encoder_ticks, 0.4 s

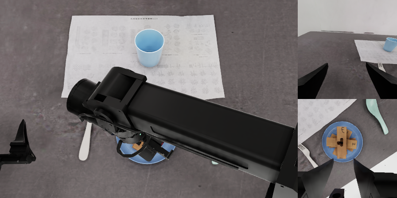R joints 61 113 97 -75 12 98, 213 3 97, 16 -12 -98, -60 -80 0, 47. L joints -9 1 2 -15 -7 -5, 232 289 110, 97 -2 -25, -1 -100 6, 88. Camera -7 -15 712, 45 -1 -89, -1 -100 1
2739,3336,3148,1196,2186,3160,47,1940,2055,2069,1872,1969,1991,88

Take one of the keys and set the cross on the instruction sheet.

2743,3350,3160,1194,2190,3165,46,1940,2055,2069,1872,1969,1991,88
